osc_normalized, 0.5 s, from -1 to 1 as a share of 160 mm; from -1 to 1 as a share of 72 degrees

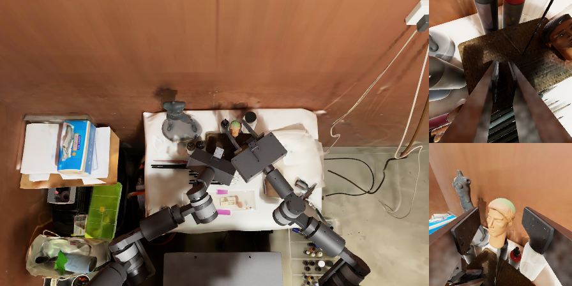R 600 -37 216, 82 57 -6, 57 -82 1, 55. L 564 13 43, 59 -26 -77, -40 -91 -1, 11. Camera 228 39 1322, 28 0 -96, 0 -100 0

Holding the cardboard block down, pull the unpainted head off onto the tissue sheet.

[0.008, -0.002, 0.015, 0.006, 0.002, 0.000, 0.43, 0.011, -0.012, 0.005, 0.000, 0.000, 0.000, 0.79]
